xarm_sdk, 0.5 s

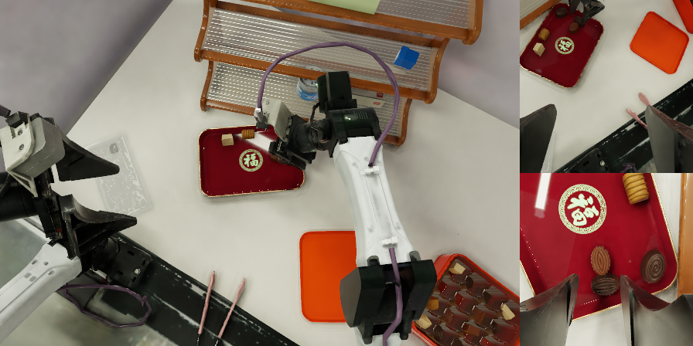R 391 78 63, -18 63 -75, 96 28 0, 39. L 135 213 319, 71 -56 -44, -50 -83 24, 86. Camera 150 -2 761, 23 14 -96, 51 -86 0
right.set_servo_cartesian([390.6, 77.9, 62.8, 179.7, -41.0, 106.5])
right.set_gripper_position(388)
left.set_servo_cartesian([134.7, 212.8, 318.8, 151.3, -59.9, -5.9])
left.set_gripper_position(850)

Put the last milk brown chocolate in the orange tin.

right.set_servo_cartesian([386.9, 89.1, 69.4, 179.5, -43.0, 107.3])
right.set_gripper_position(389)
left.set_servo_cartesian([134.6, 212.8, 318.7, 151.4, -59.9, -6.0])
